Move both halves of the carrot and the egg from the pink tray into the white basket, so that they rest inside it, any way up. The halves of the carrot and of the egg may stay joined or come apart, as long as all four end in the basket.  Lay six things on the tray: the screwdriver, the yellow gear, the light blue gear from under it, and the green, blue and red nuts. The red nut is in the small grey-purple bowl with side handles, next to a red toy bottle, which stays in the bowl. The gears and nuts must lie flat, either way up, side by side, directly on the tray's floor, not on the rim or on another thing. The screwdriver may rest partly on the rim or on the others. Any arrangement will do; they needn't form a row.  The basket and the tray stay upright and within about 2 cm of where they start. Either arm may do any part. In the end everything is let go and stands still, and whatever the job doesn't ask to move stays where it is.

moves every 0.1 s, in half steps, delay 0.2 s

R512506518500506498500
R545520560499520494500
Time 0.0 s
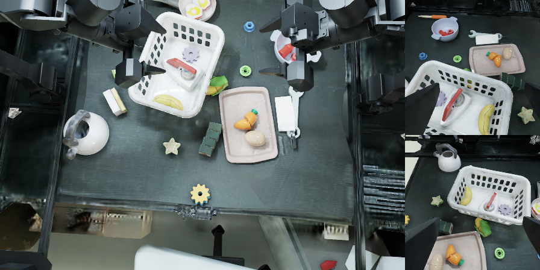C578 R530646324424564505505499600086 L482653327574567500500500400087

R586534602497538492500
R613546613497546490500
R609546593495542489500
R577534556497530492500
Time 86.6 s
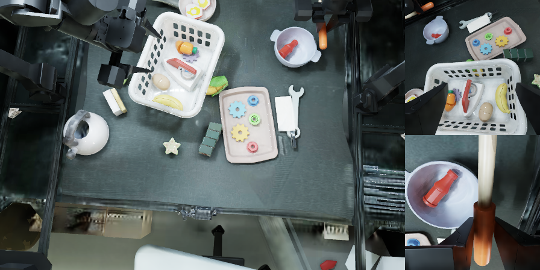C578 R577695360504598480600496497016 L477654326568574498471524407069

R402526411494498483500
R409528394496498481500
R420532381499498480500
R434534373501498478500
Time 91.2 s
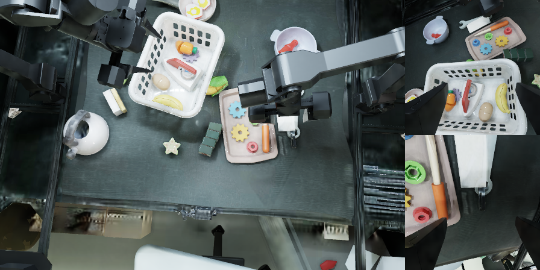C578 R558694300525595481597475499071 L477654326568574498471524407069

hold
hold
hold
hold
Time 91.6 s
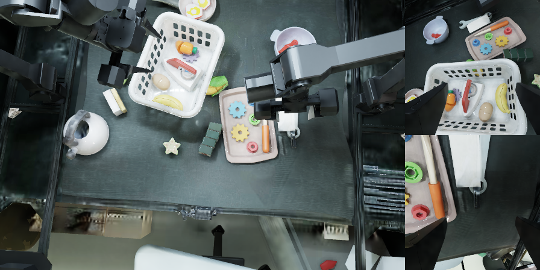C578 R559693300524595480597476499071 L477654326568574498471524407069

hold
hold
hold
hold
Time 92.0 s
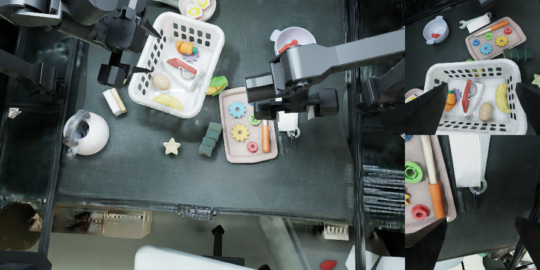C578 R559693300524595480597476499071 L477654326568574498471524407069

hold
hold
hold
hold
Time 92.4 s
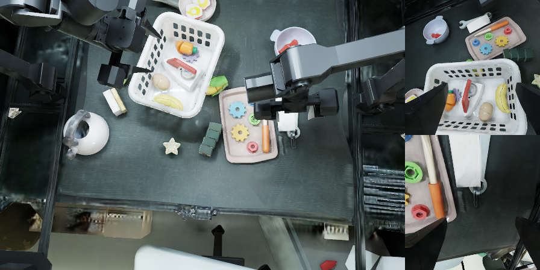C578 R559693300524595480597476499071 L477654326568574498471524407069

hold
hold
hold
hold
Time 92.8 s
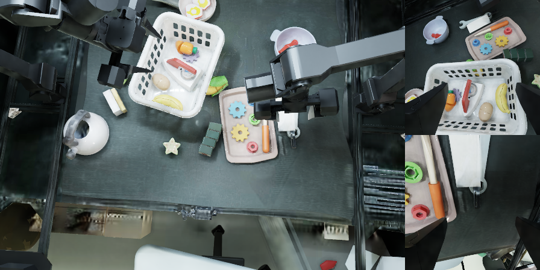C578 R559693300524595480597476499071 L477654326568574498471524407069

done
